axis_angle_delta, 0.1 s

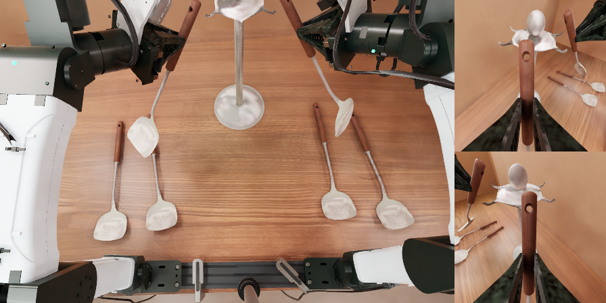R 407 -115 378, 53 69 -49, 80 -60 2, 16. L 392 107 385, 54 -68 -49, -78 -63 2, 16. Camera 50 10 786, 33 3 -94, -2 -100 -4

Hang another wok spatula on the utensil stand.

right position: -1.2 0.3 -0.3; rotation: 0.03 0.63 -0.78 1.9; gripper: 0.0
left position: -0.3 -0.4 -0.3; rotation: 0.54 0.01 0.84 1.4; gripper: 0.0
